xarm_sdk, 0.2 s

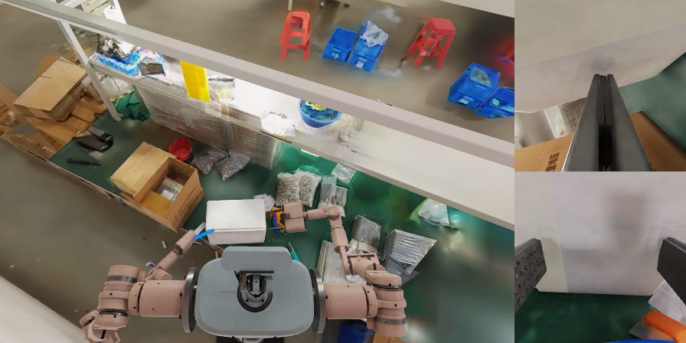R 446 -84 105, -1 93 -38, 99 6 12, 82. L 419 254 95, 81 -56 -19, -1 30 -95, 0. Camera -127 14 1442, 55 -2 -84, 1 -100 3
right.set_servo_cartesian([446.0, -83.8, 105.0, 161.8, -66.7, 110.0])
right.set_gripper_position(846)
left.set_servo_cartesian([419.1, 253.7, 94.6, -101.0, 13.6, -127.1])
left.set_gripper_position(0)

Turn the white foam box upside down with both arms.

right.set_servo_cartesian([444.3, -72.5, 104.1, 161.9, -66.6, 109.9])
left.set_servo_cartesian([425.1, 243.1, 94.5, -101.0, 13.7, -126.9])
